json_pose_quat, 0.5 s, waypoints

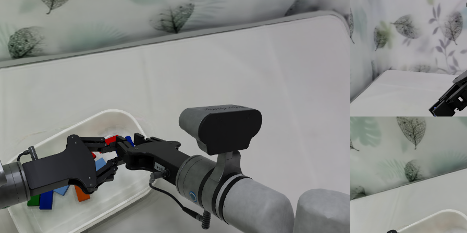R 391 67 130, 62 56 -55, 26 -81 -53, 25. L 384 92 110, 29 -91 -29, -95 -30 0, 18. Camera 139 33 747, 42 -5 -91, -13 -99 0
{"right": {"position": [0.391, 0.067, 0.130], "rotation": [0.310, -0.879, -0.022, -0.362], "gripper": 0.025}, "left": {"position": [0.384, 0.092, 0.110], "rotation": [0.351, 0.649, -0.475, 0.479], "gripper": 0.018}}

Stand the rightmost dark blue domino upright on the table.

{"right": {"position": [0.391, 0.068, 0.130], "rotation": [0.310, -0.879, -0.019, -0.363], "gripper": 0.002}, "left": {"position": [0.383, 0.092, 0.111], "rotation": [0.352, 0.648, -0.476, 0.479], "gripper": 0.013}}
